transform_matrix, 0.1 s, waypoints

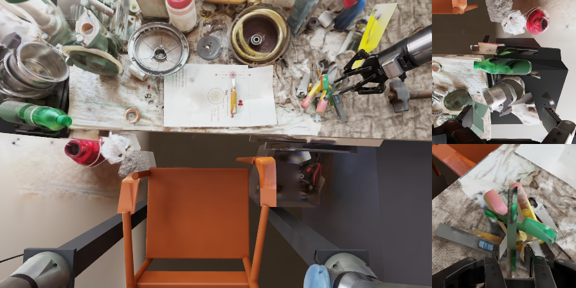R 614 -467 51, -11 40 -91, 80 58 16, 35. L 371 538 410, 46 1 -89, 1 100 2, 87. Camera 374 -61 625, 8 0 -100, 0 -100 0
right matrix: -0.591 0.800 -0.109 0.614 0.711 0.579 0.399 -0.467 0.382 0.158 -0.911 0.051; gripper: 0.035
left matrix: -0.890 0.012 0.456 0.371 0.019 1.000 0.011 0.538 -0.456 0.019 -0.890 0.410; gripper: 0.087

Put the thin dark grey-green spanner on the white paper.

right matrix: -0.588 0.801 -0.112 0.612 0.711 0.578 0.401 -0.465 0.386 0.156 -0.909 0.046; gripper: 0.000
